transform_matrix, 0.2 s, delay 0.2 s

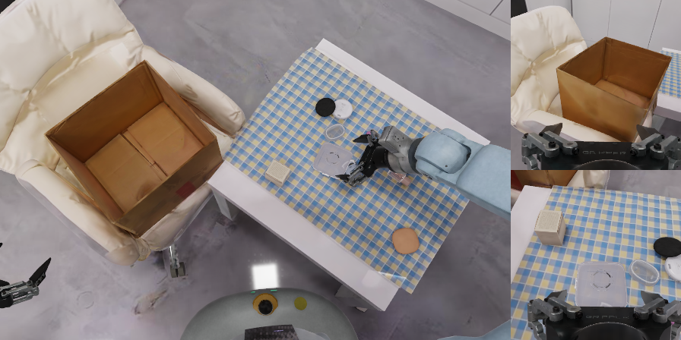R 474 -242 68, 30 42 -86, 84 -55 3, 104. L 294 454 257, 75 -32 -59, -38 -93 2, 104. Camera 171 18 1075, 28 -3 -96, -10 -99 0
right matrix: 0.459 0.836 0.300 0.474 0.725 -0.548 0.418 -0.242 0.514 0.026 -0.857 0.068; gripper: 0.104
left matrix: 0.550 -0.375 0.746 0.294 -0.202 -0.927 -0.317 0.454 0.810 0.024 -0.586 0.257; gripper: 0.104

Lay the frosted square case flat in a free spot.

right matrix: 0.452 0.842 0.296 0.484 0.734 -0.539 0.413 -0.223 0.507 0.030 -0.861 0.032
